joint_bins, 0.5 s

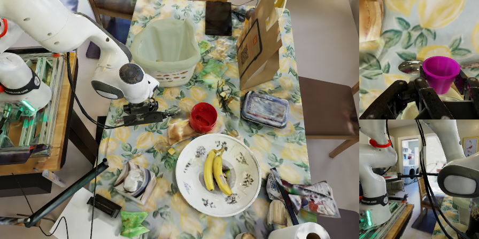R joints -38 22 21 -141 -2 160 -111, 455 -103 95, 1 12 -99, -100 -8 -2, 42. Camera 558 -634 1072, 4 45 -89, 100 -7 1

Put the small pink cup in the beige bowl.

130 119 149 114 151 133 141 8
